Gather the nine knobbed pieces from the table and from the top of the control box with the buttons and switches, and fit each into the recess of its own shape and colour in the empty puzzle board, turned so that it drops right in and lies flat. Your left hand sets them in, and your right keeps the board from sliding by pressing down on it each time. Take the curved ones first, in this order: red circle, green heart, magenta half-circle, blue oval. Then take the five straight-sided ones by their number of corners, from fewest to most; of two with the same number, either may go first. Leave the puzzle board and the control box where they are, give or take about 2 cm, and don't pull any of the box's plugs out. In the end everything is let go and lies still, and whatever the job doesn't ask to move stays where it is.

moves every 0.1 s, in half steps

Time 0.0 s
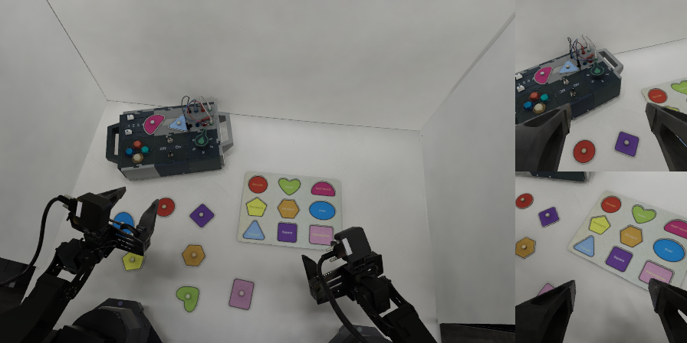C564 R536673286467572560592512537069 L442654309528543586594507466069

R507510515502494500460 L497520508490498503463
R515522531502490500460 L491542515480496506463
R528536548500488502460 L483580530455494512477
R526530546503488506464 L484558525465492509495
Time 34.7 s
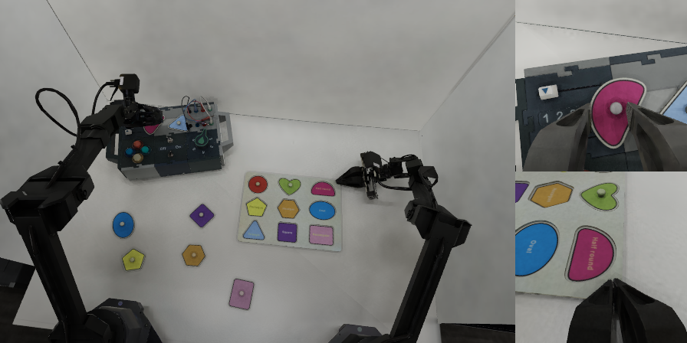C564 R569732353415553502503501600000 L418704395499584554600501501031

hold
hold
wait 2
L506506501
L512514503
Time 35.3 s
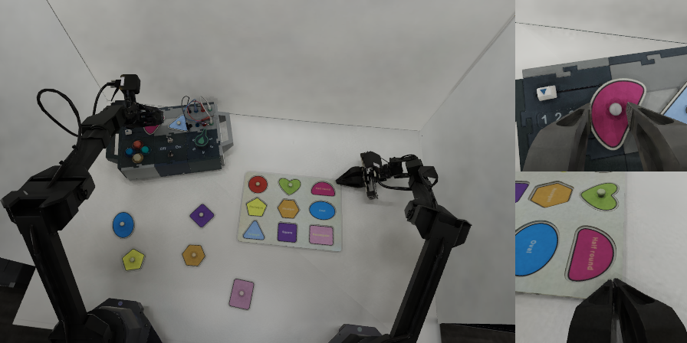C564 R569732353415553502503501600000 L418705395499584554600501501031

L514520503
L512518505
L506518503
L500516504
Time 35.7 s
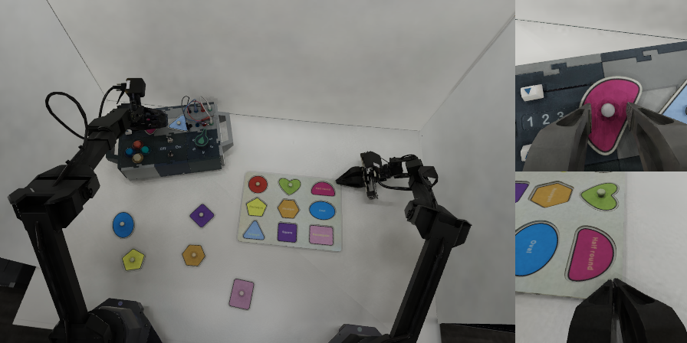C564 R569732353415553502503501600000 L420708396499584554600501500031

L498514504
L498514502
L498506502
hold
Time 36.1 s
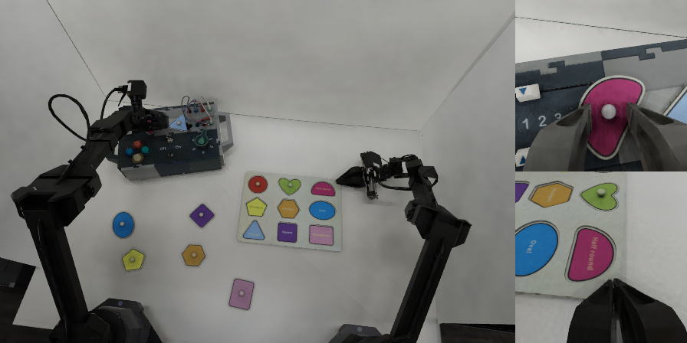C564 R569732353415553502503501600000 L420710396499584554600501500031

hold
hold
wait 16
L500500500500500500469
L500500500500500500469
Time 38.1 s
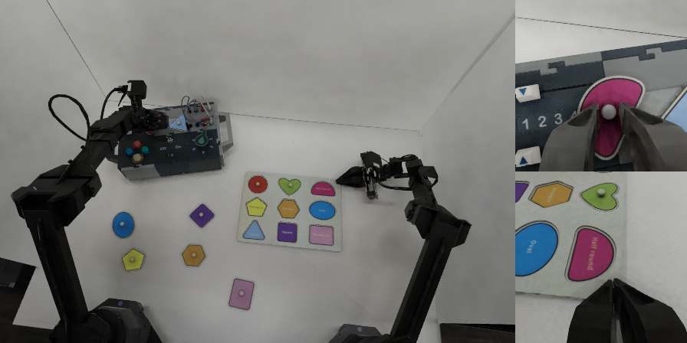C564 R569732353415553502503501600000 L420710396499584554600501500015

L500500500500500500483
L500500500500500500488
L500500500500500500488
L500500500500500500488
L500468502
L500438504
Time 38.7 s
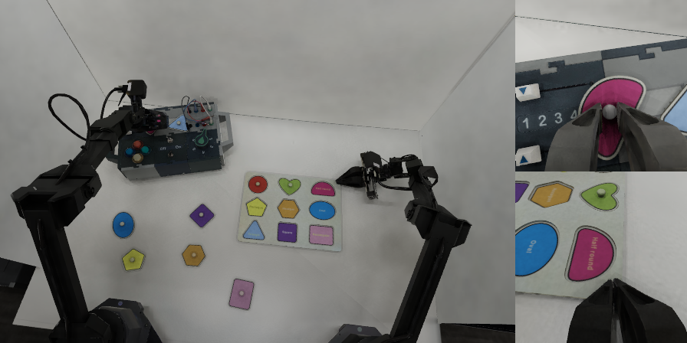C564 R569732353415553502503502600000 L420710396499585553600501500012

L512408501
L524384498504504500490
L555370485506512499490
L582362477506518499490
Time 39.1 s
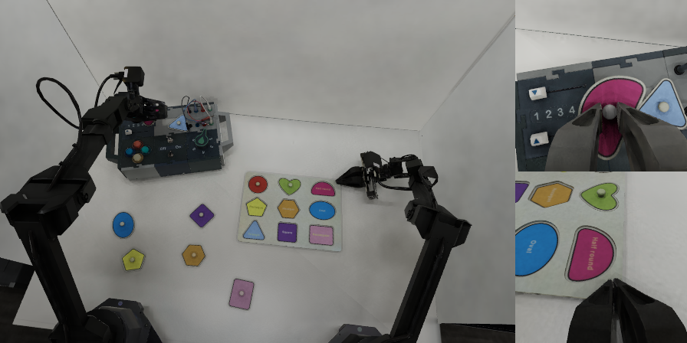C564 R569732353415553502503502600000 L425694394501585553600501498012

L613376466506528499490
L631400456504536500490
L642442449502542500490
L649480441500544500490
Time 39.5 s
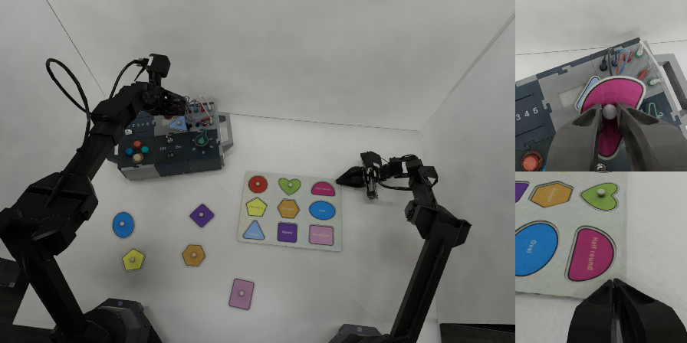C564 R569732353415553502503502600000 L447681388512584553597501476012

L651522440500546500490
L649548441500546498490
L644562443500546498490
L640570445500546498490
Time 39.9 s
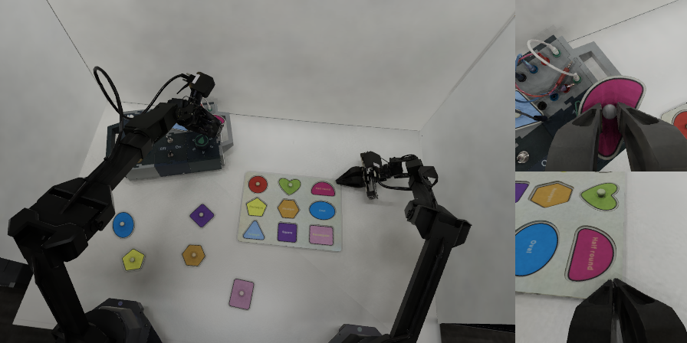C564 R569732353415553502503502600000 L473687378527583548586502448012

L636580446498546500490
L638580446496546500490
L640582445496546500490
L642574449498544498490
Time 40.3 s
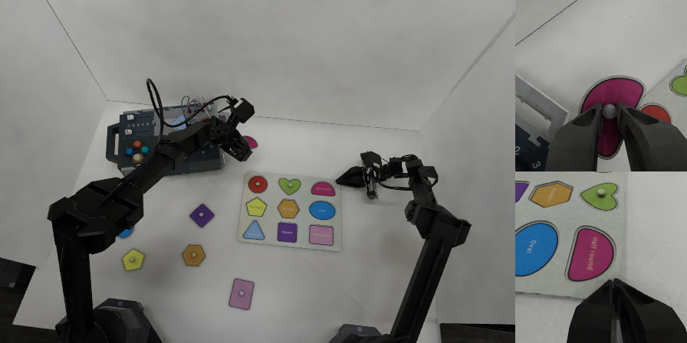C564 R569732353415553502503502600000 L497701369539584537567502426012

L642568453500544498490
L644564453498544498490
L645560455498538498490
L646556453498534498490
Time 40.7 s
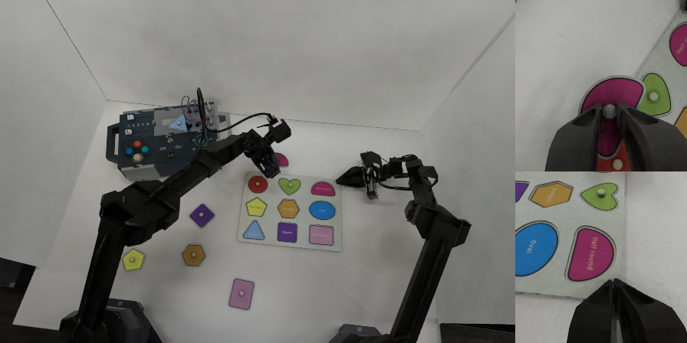C564 R569732353415553502503502600000 L522713362547584526547501412012

L648552453500526498490
L648552451500520500490
L636546452500512500490
L624540453500508500490
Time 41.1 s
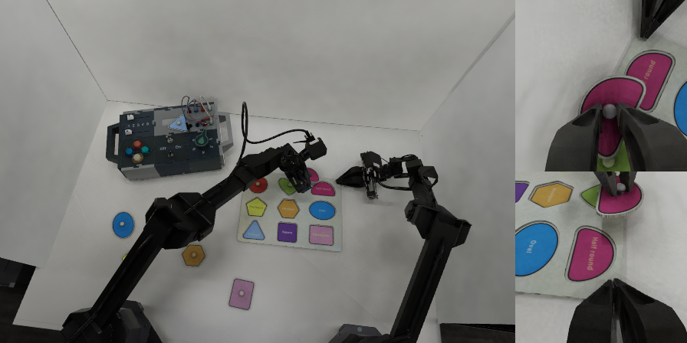C564 R569732353415553502503502600000 L546723355550584520538500407012

L589528462
L561522466
L532512481
L519504490
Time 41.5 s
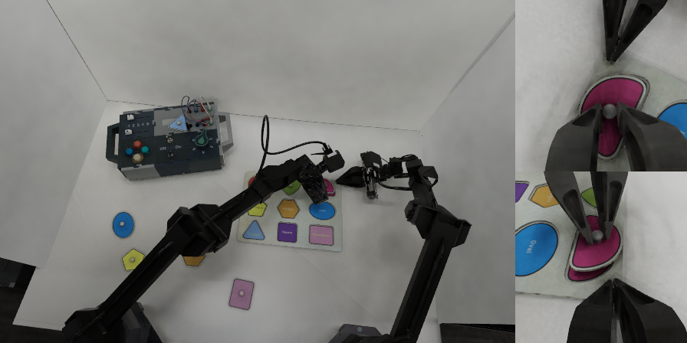C564 R569732353415553502503502600000 L556728349549585520536501407012

L510498497
L506494497
L506492499
L506490497
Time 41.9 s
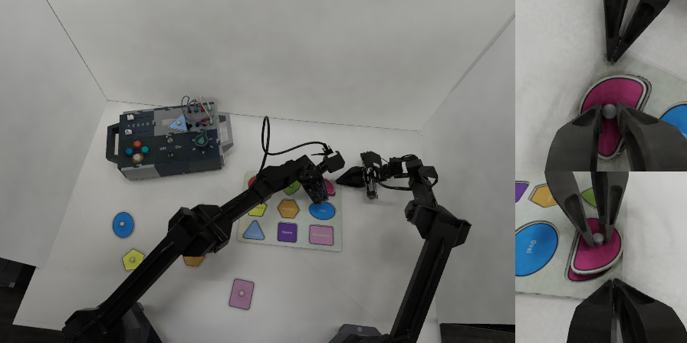C564 R569732353415553502503502600000 L556729349549585520536501407012

L506490497
L504490498
L504490498
L506490495
L504490498
L504490498
L504490498
L504490498
L504492498
L504492498
L504490498
L504490498
L506490495
L504492498
R502508496 L505494492
R501514494 L507496487500498498490
R501512494 L509496485
R499512494 L511490487
